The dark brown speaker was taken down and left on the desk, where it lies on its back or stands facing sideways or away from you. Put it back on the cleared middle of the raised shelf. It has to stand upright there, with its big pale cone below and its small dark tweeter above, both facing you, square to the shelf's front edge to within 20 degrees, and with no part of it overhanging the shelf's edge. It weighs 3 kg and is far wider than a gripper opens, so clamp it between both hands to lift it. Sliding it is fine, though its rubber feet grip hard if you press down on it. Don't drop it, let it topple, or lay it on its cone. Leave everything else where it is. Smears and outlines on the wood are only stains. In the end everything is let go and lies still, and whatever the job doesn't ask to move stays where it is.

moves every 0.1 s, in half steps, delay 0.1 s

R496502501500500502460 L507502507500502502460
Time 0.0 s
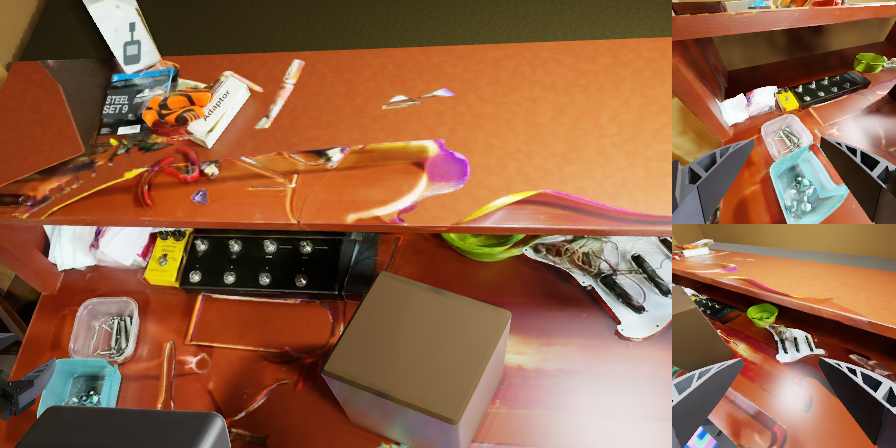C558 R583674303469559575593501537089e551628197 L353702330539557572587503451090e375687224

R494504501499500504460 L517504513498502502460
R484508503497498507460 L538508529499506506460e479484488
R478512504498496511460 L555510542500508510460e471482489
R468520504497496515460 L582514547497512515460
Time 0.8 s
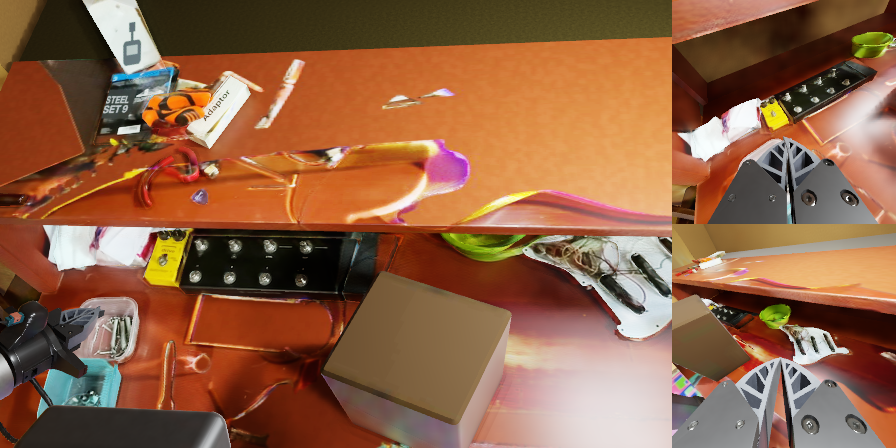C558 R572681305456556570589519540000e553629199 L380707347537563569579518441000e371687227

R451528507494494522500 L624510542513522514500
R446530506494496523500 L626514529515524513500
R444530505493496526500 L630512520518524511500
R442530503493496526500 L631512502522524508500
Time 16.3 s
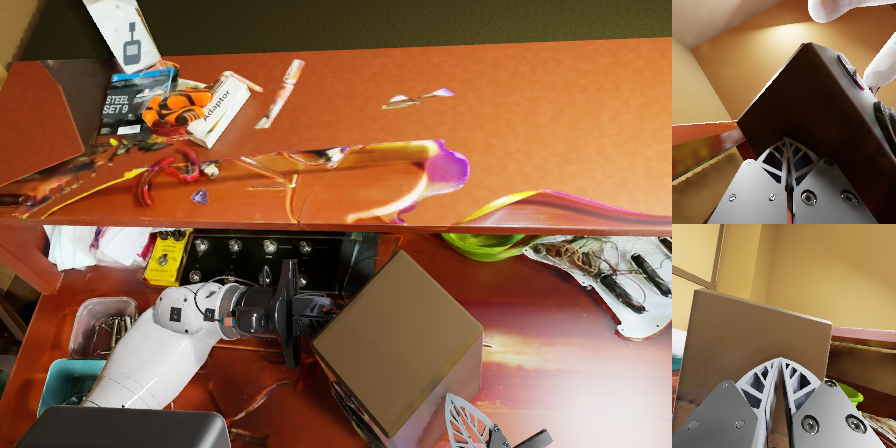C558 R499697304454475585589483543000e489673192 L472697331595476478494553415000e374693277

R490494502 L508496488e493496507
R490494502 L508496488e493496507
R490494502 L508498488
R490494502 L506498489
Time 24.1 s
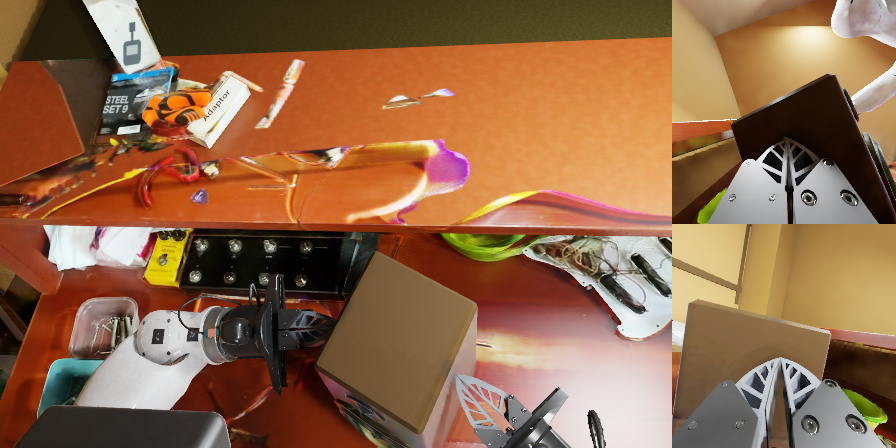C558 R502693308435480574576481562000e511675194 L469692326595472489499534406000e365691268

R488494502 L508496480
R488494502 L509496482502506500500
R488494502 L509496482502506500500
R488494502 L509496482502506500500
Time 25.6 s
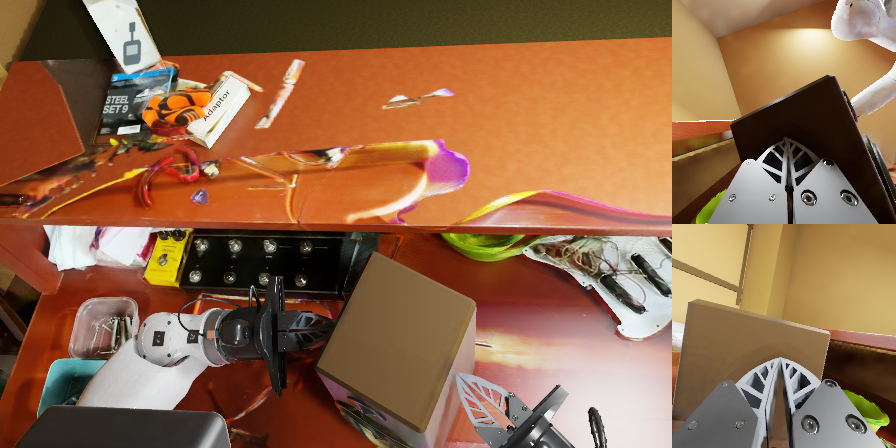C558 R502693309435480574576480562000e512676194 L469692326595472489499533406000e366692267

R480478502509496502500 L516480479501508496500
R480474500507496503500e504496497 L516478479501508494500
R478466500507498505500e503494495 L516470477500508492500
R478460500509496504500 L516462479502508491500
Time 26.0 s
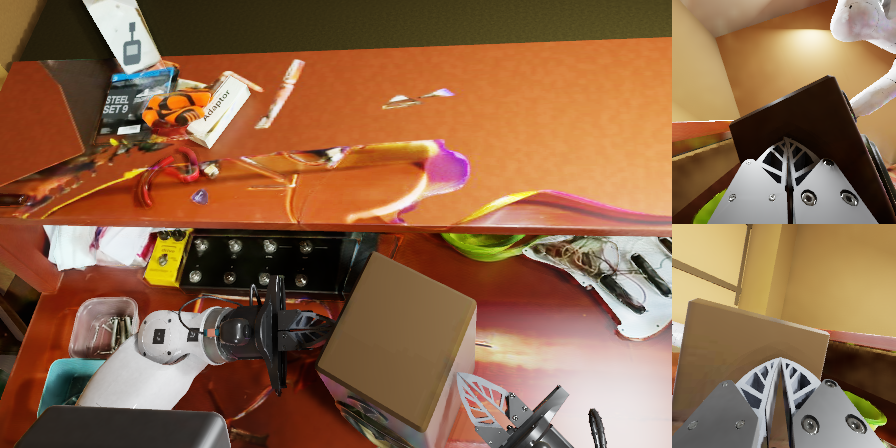C558 R502692309436479574577480560000e512675194 L469692325595471488498533406000e366692268

R478464500509494502500 L516462479502508491500
R476468501508494500500 L514466477503508493500
R478474500506494501500 L514474477503508495500
R478478500507494503500 L516478477503508495500
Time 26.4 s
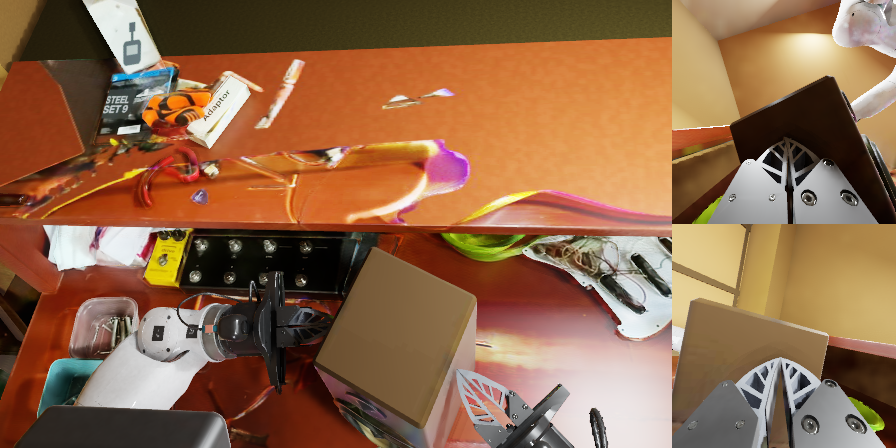C558 R502689309437478575578480559000e512674193 L469689326594470487498532405000e366691268

R478480500507494503500 L516478477503508495500
R478480500506494501500 L516480475503506493500
R478480500506494501500 L516480475503506493500
R478480500506494501500 L516480477503506495500
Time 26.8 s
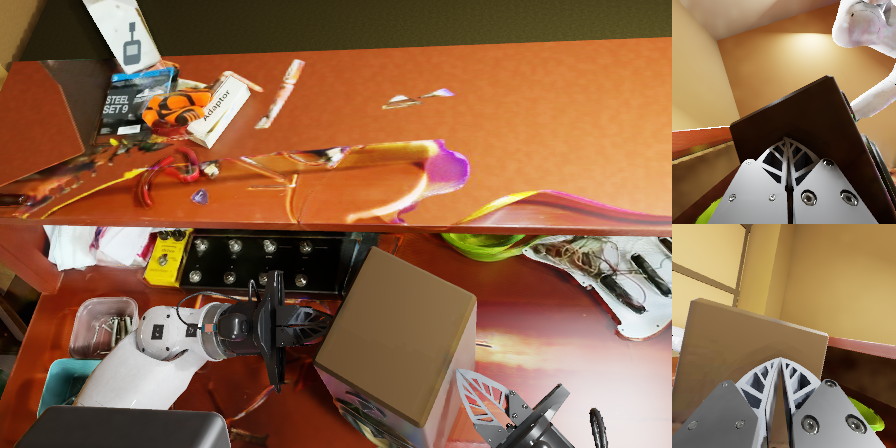C558 R502689309437478575578480559000e512674193 L469689326594470487498533405000e366691269

R478480500506494501500 L516480477503508495500
R478480500506494501500 L516480477503508495500
R477480498506494501500 L516480477503506495500
R477478498506494501500 L516482477501506494500
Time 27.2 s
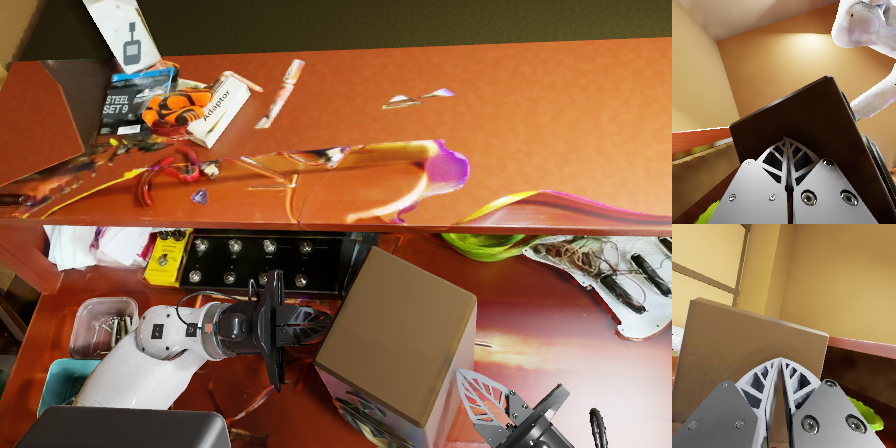C558 R502690309438478575578480559000e512674193 L469689326594470487497533406000e366691269

R478478500506494501500 L516482475501508494500
R478478500506494501500 L516480475501508496500
R480480500507494503500 L516482477503506495500
R478480500507494503500 L516482475503506495500
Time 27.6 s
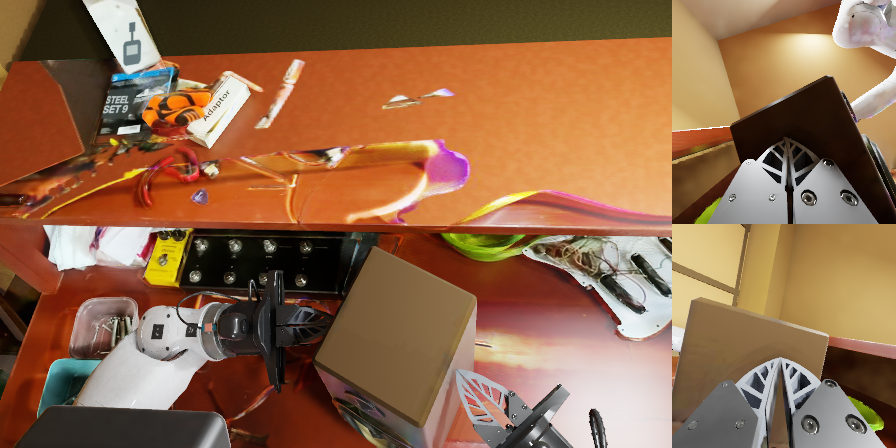C558 R502689309438478575578480559000e512674193 L469689326594470487497532405000e366691269

R478480500506492501500 L516482475503506495500
R478482500506492501500 L516480477503508495500
R478482500506494501500 L516480475503508495500
R478482500506494501500 L516480475503508495500
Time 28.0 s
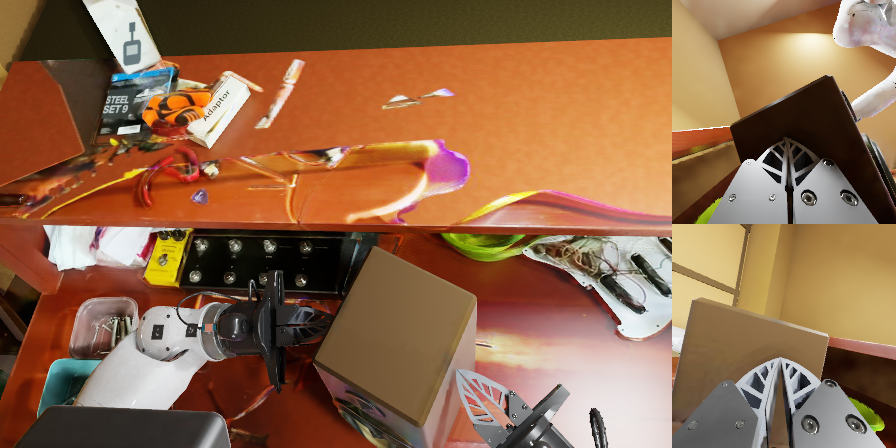C558 R502689309438478575578480559000e512674193 L469689326594470487498532405000e366691268

R478482500506494501500 L516482475503506495500
R478480500506494501500 L516482475503506495500
R478480500506494501500 L516482475503508495500
R478480500506494501500 L516482475503508495500
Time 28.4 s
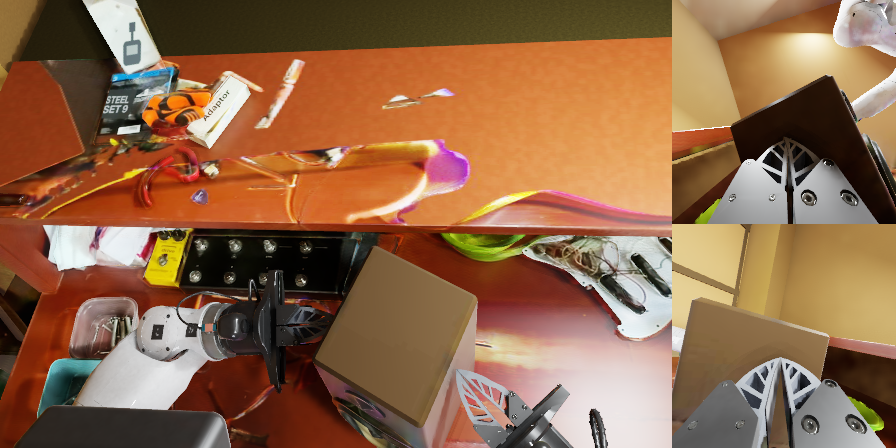C558 R502689309438478575578480559000e512674193 L469689326595470487498532405000e366691268

R478480500506492501500 L514482475503508493500
R478480500506492501500 L516482475501506494500
R478480500506494501500 L516482477501506496500
R480480502507494503500 L516482477503506495500
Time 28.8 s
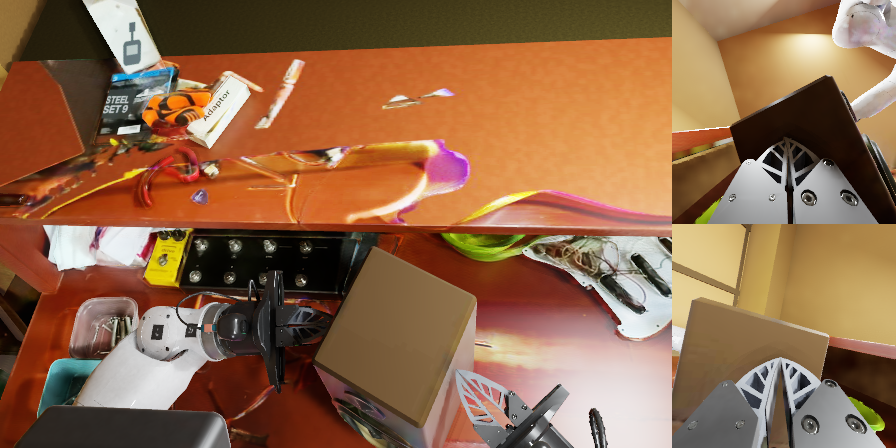C558 R502689309437478575578480559000e512674193 L469689326594469488498532405000e366691269

R480480502507494503500 L516482475503508495500
R478480500506494501500 L516482475503508495500
R478482500506494501500 L516480477503508495500
R478482500506494501500 L516482477503506495500
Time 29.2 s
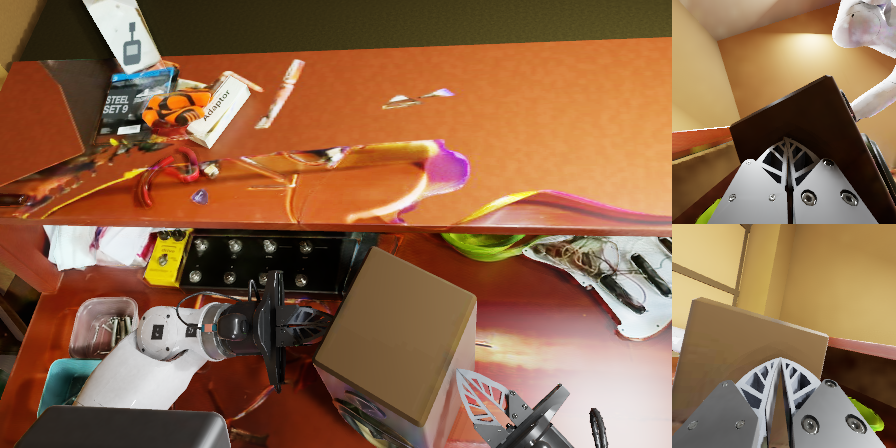C558 R502689309438478575578480559000e512674193 L469689326594470487497533406000e366691268

R478480500506494501500 L516482475503506495500
R478480500506494501500 L516482475501506496500
R478480500506492501500 L516480475503508495500
R478480500506492501500 L516482475503508495500
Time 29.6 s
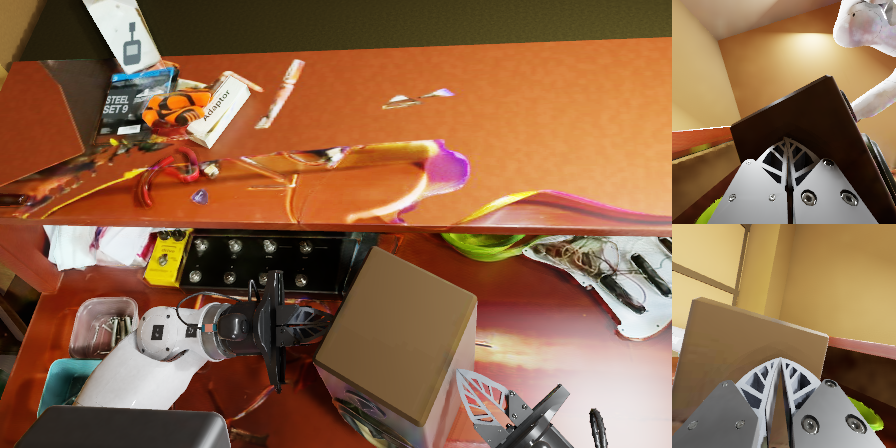C558 R502689309438478575578480559000e512674193 L469689326595470488498532405000e366691268

R478480500506494501500 L516482475503508495500
R478482500506494501500 L514482475503508493500
R478482500506494501500 L514482475503508493500
R478480500507492503500 L516482477501506496500
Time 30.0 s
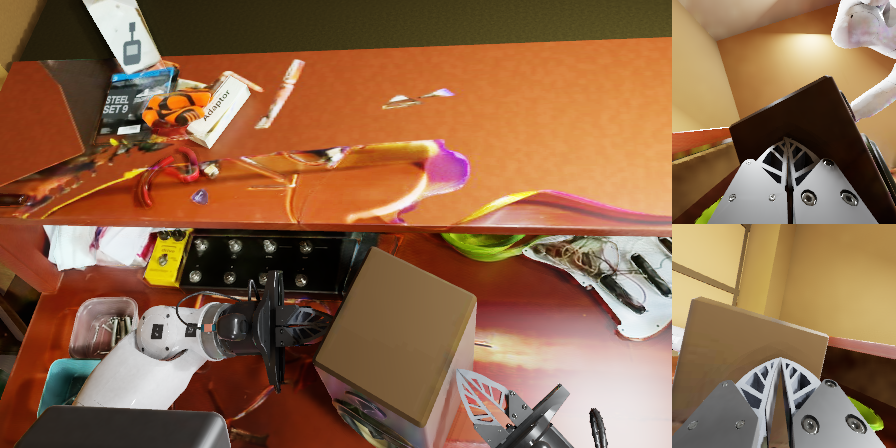C558 R502689309438478575578480559000e512674193 L468689325594470487497533406000e366691269

R478476500507492503500 L516478479501506494500
R478472500507494503500 L516472477503506493500
R480460500507494503500 L516460475500508492500
R479448498507492503500 L515450473500510490500
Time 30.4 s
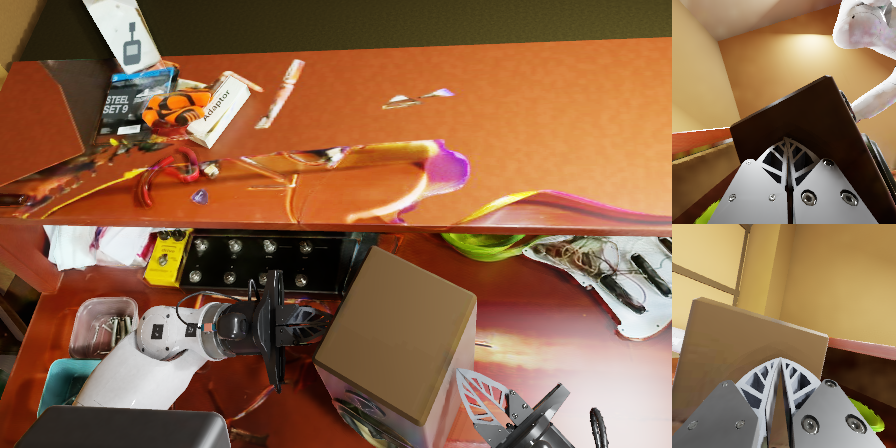C558 R502688309438477575578481559000e512673192 L469687326594469487498531405000e365691268

R479440498509490502500 L513442471500510488500
R481436497509488502500 L512438469500508488500
R481432497508486500500 L512434467500506488500
R481432496506486501500 L512436467500504488500
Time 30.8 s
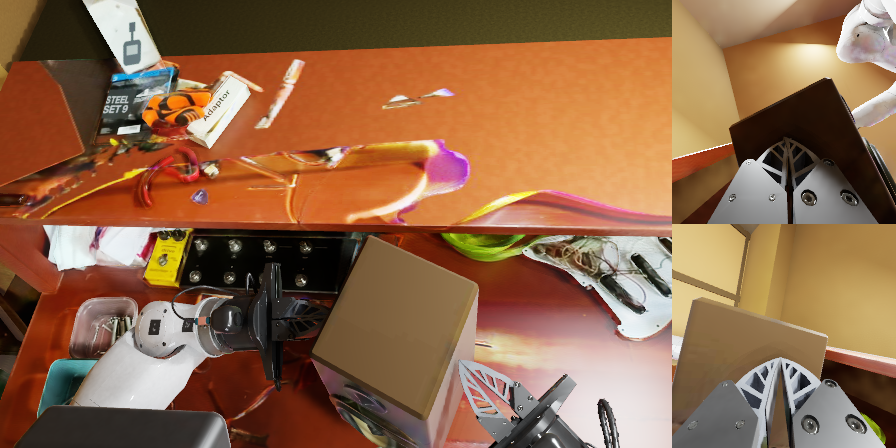C558 R503680309437475573577482561000e514672192 L469680325592464487498530404000e365691268

R480434494506486501500 L512438467500504488500
R480436494506484501500 L512438467500502488500
R481436496508482499500 L510436468500500490500e507506474
R480434494508482499500 L510438466500500490500e509506472
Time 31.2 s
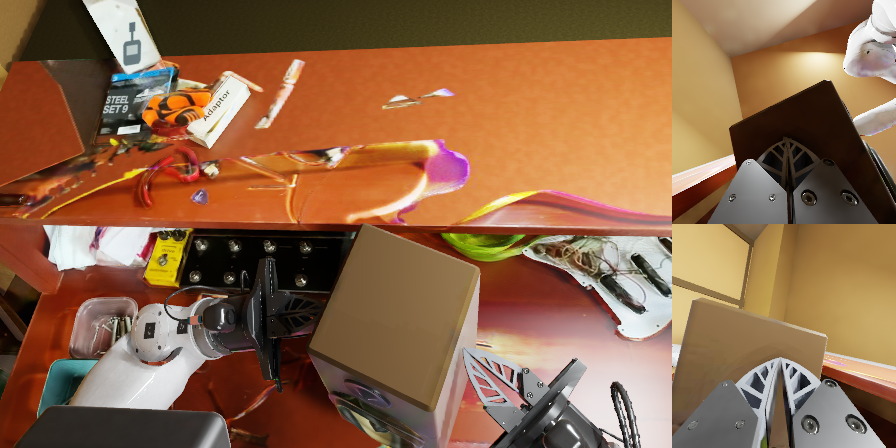C558 R504671309433475570574482565000e519670191 L469670323590458490502527404000e364691265

R483434495506484501500 L512436467500500490500
R483434495506484501500 L512438469500500490500
R480436494506482499500 L510438470502498489500
R480434494508482499500 L510438470502498489500
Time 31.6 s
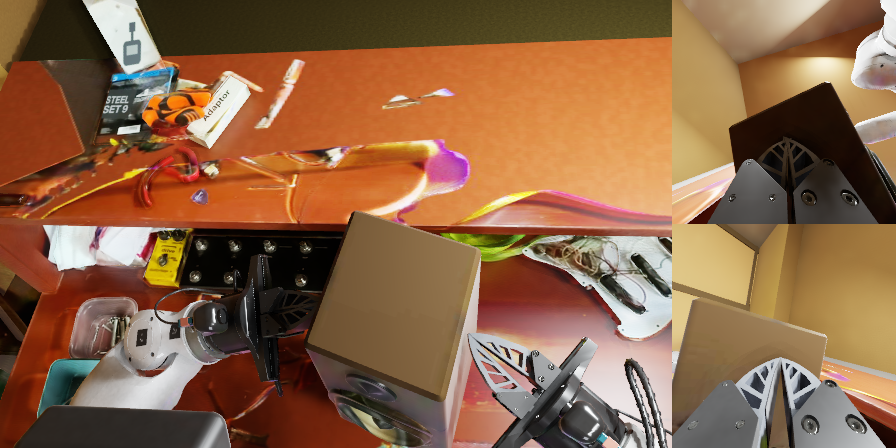C558 R505661309429474566570483569000e524668193 L470661321589454495507525404000e364692261

R481434496508482499500 L510438470502498491500
R481434496506482499500 L510438470502498491500
R480436494506482499500 L509438472502498491500e516508477
R480436492508482499500 L509440472500498492500e520508476
